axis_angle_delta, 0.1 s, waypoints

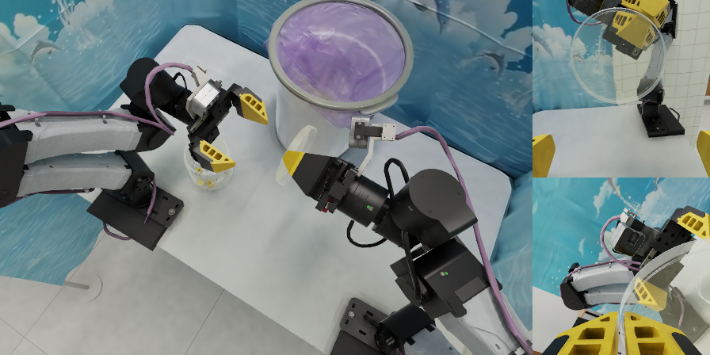R 104 -4 342, 9 100 -3, 52 -7 -85, 3. L 135 93 263, -9 -99 9, -100 9 -1, 94. Camera -99 -69 758, 35 18 -92, 49 -87 1

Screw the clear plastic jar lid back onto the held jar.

right position: -0.1 0.2 0.1; rotation: 0.55 0.33 0.77 0.6; gripper: 0.0
left position: 0.0 0.0 0.0; rotation: 0.10 -0.13 -0.99 0.6; gripper: 9.4
